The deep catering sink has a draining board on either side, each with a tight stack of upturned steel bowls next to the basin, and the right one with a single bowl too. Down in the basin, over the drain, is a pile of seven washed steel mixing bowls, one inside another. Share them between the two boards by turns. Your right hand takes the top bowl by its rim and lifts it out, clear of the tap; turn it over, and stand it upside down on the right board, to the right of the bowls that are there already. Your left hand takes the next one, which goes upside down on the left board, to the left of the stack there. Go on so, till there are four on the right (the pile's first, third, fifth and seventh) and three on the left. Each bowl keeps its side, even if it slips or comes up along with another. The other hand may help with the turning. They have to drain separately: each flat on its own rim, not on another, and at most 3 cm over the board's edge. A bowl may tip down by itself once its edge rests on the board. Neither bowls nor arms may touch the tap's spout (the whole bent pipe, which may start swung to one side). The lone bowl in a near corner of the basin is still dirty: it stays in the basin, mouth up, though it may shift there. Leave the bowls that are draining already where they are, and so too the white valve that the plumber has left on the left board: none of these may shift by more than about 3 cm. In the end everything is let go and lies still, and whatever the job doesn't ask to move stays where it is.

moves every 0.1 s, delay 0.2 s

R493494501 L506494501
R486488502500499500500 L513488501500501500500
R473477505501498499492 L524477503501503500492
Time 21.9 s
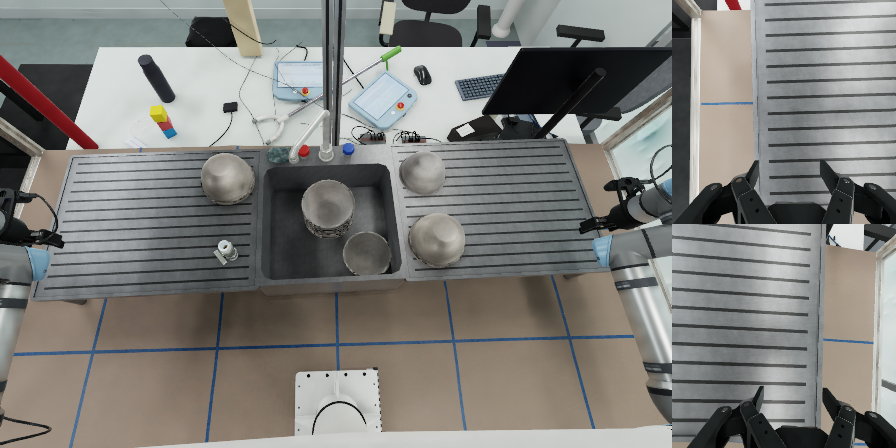C567 R715741344506600505600494506087 L303734329499600503600501501087

R461468507501497499492 L534467505502504501492
R449457509502496498486 L545457506502506501486
R441450510502496498486 L552450507502506501486
R435445511502496498484 L558445507502507501487
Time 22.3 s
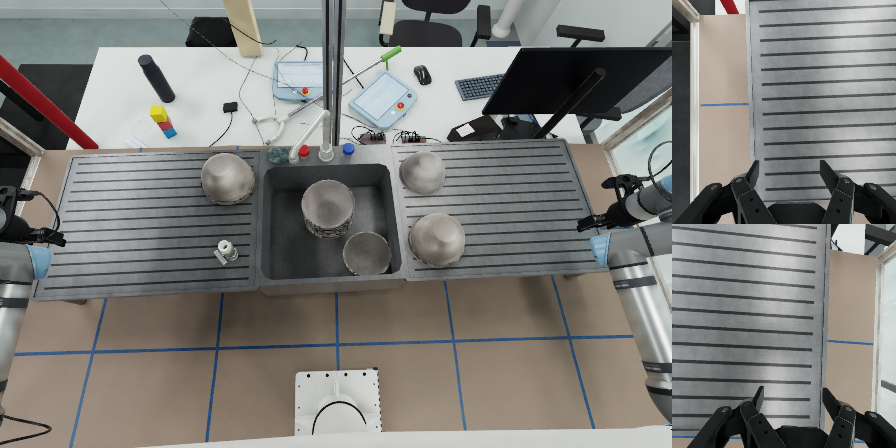C567 R710736344506600505600493507085 L308729329499600503600501499083

R431442511502495498487 L561442507503507501487
R446455508502496498484 L548455505502506501486
R445454508502496498486 L548454505502506501486
R444453509502496498491 L550453505502506501492
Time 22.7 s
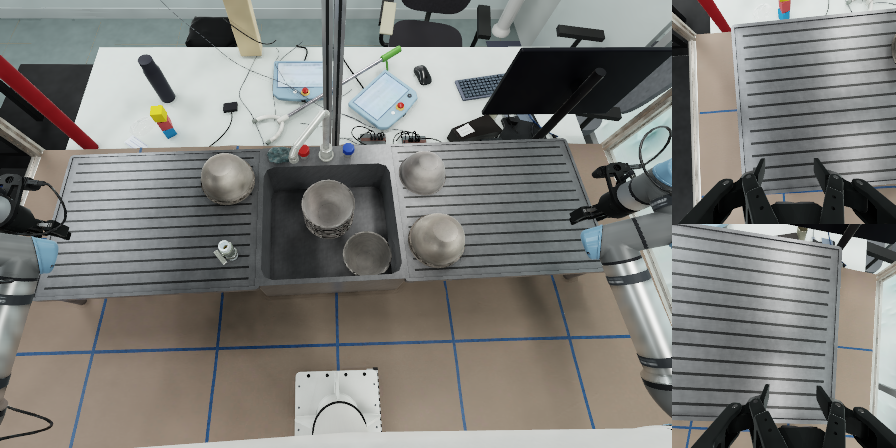C567 R695724347508599507599492511071 L321717331498600505600502494070

R438448510502496498487 L555448506502506501486
R433444511502496498491 L559444507502507501493
R431441511502495498486 L562441507503507501487
R446454508501496498486 L548455505502506500487
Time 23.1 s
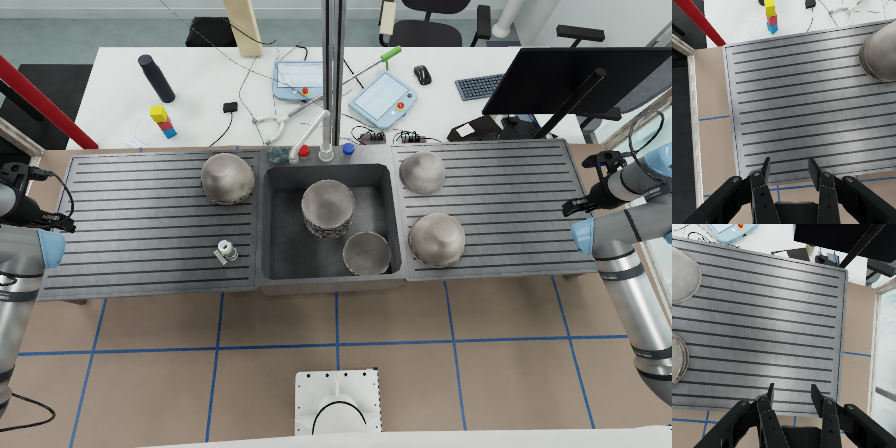C567 R684714348509599509599490513059 L331707332498600506599503490059

R446454508501496498491 L548454505502506500493
R445453508502496498487 L549454505502506500487
R440450509502496498492 L553450505502506501493
R442451509502496498490 L551451505502506501490
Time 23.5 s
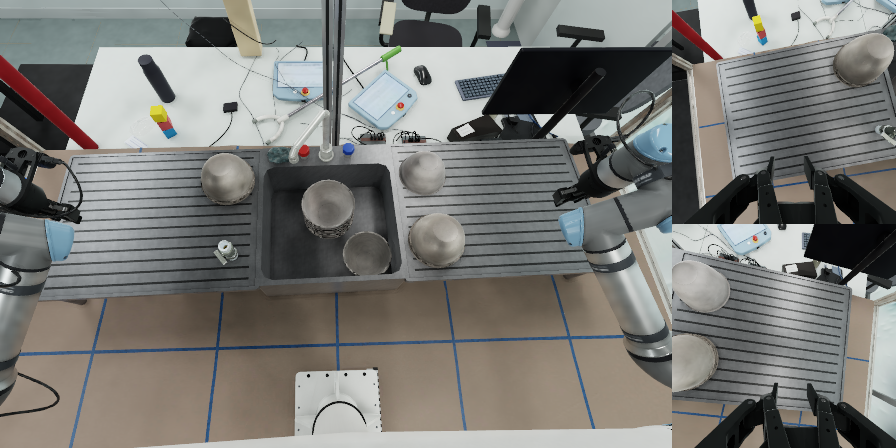C567 R669702350510599510598488517048 L344695334498600508599504485046

R446455508502497498490 L548454505502505501490
R461467506501497499494 L534467503502504501495
R474478503 L523479502
R486488502 L513488501
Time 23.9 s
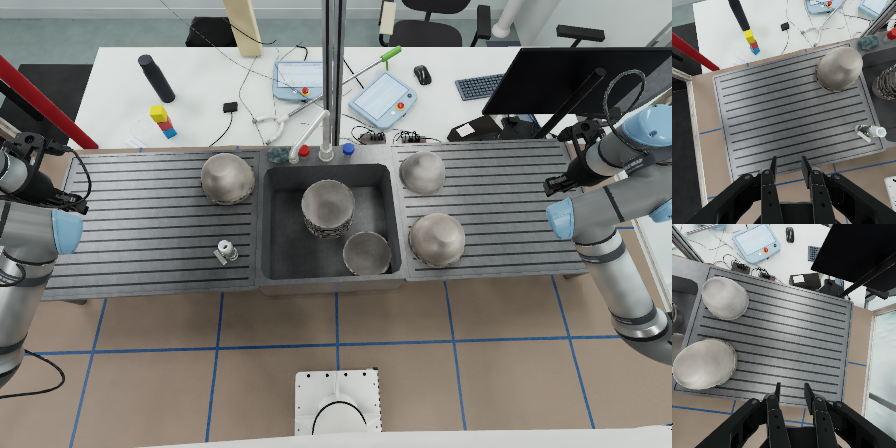C567 R655690352511599512597487519040 L356683336498599510598504480039

R493494501 L507494501
R496497500 L504497500
R497498500 L502498500
R498499500
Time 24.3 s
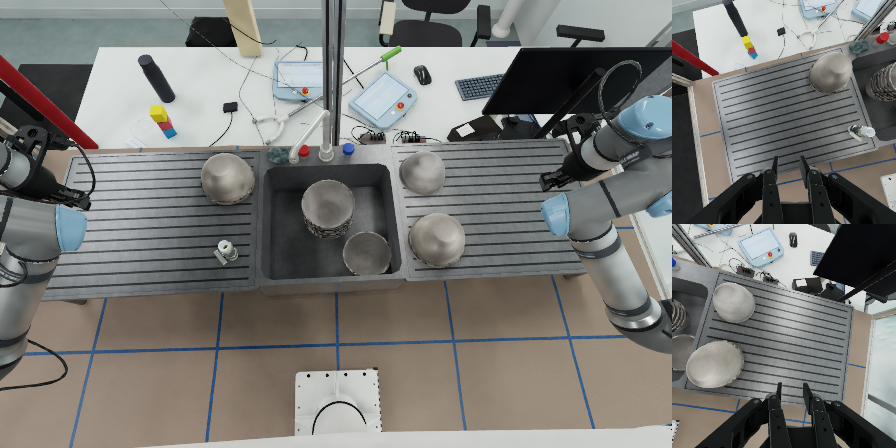C567 R649685353511599513597486521036 L361678336497599511598505479035

hold
hold
hold
hold
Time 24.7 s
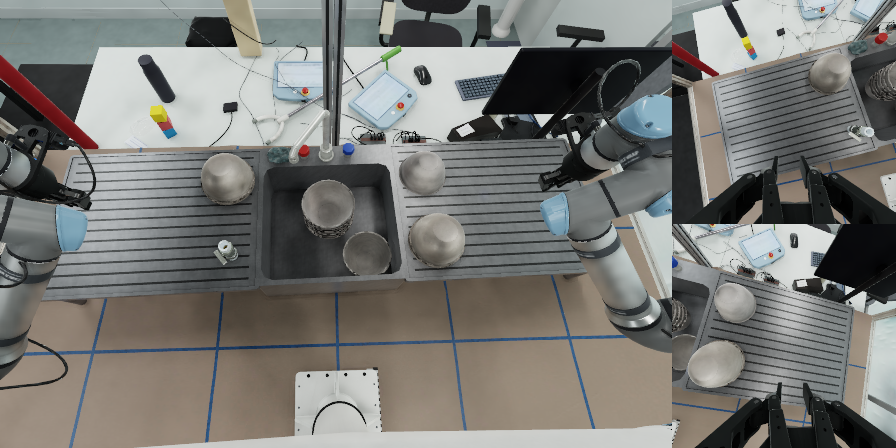C567 R649685353511599513597486521036 L362678336497599511597505478035

R497503503500498499500
R484511511501489496500
R464524523501477493500
R437539536502462489500
R407555546503447486500
R419547538502455489500
R394557538504446488500
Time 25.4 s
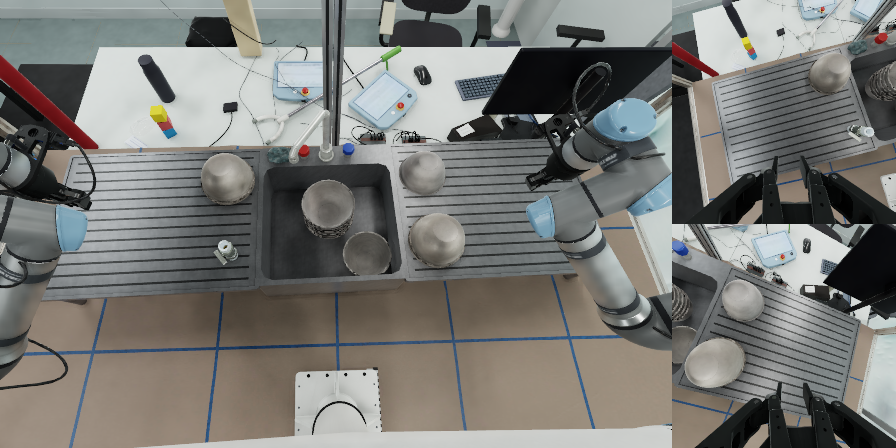C567 R643688356513598515593482533036 L362678336497599511597505478035

R367567533506439488500
R388555525505450490500
R360565517507442490500
R394548509506458493500
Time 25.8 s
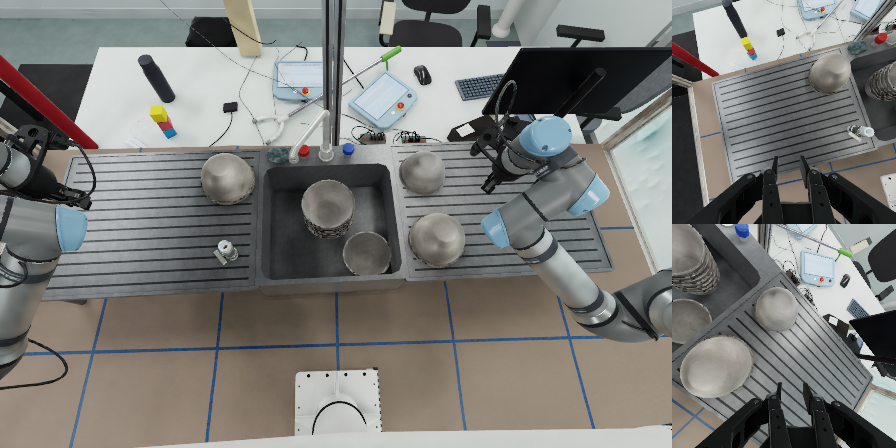C567 R616703367515596526563471572036 L362678336497599511597505478035

R365557498508450494500
R396543495506462496500
R368551483509454497500
R399538484507465498500
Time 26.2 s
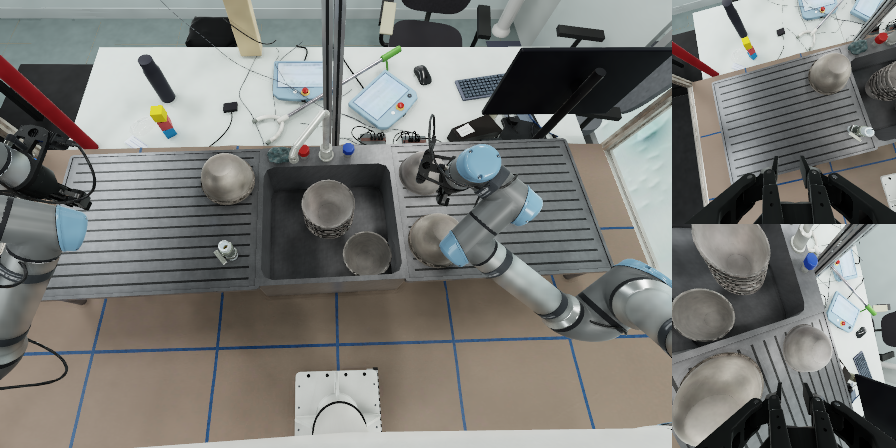C567 R590715370509593535531464588036 L362678336497599511597505478035

R375544471509459499500
R405533475507469499500
R387536463509465500500
R383535454509464501500
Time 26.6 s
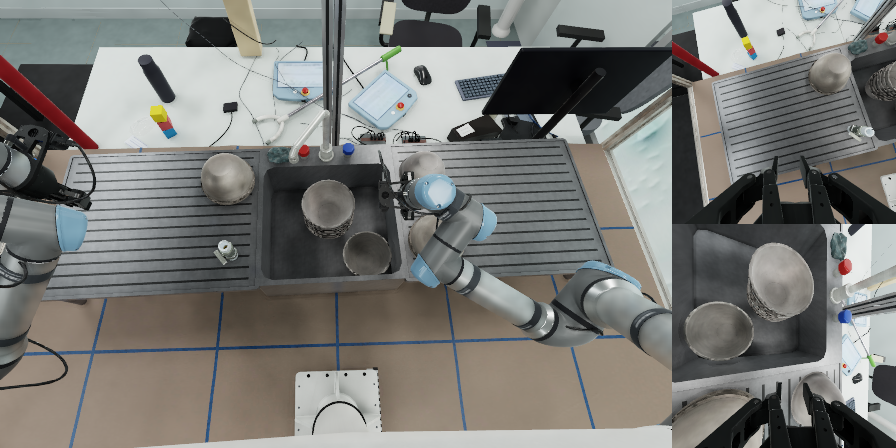C567 R558727365496590543495457590036 L362678336497599511597505478035

R406527461508472501500
R412524460507474502500
R434517467506481502500
R454512477504487502500
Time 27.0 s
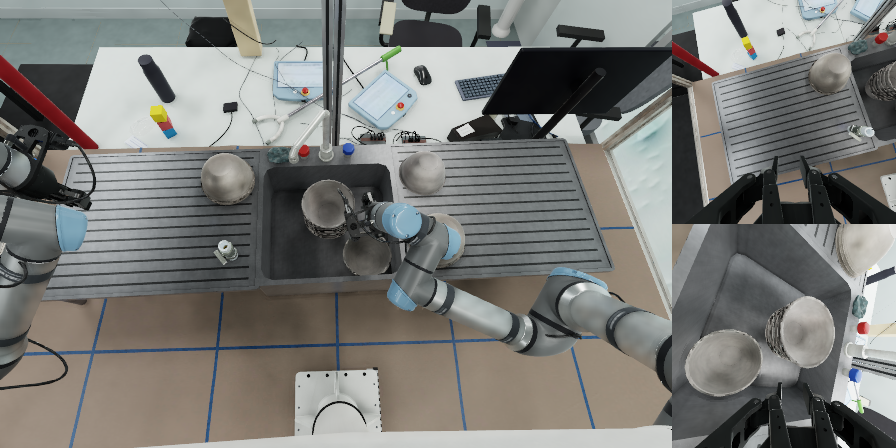C567 R532735355483587546471451582036 L362678336497599511597505478035

R472508485502492501500
R485504492501496501500
R493503496
R497502499
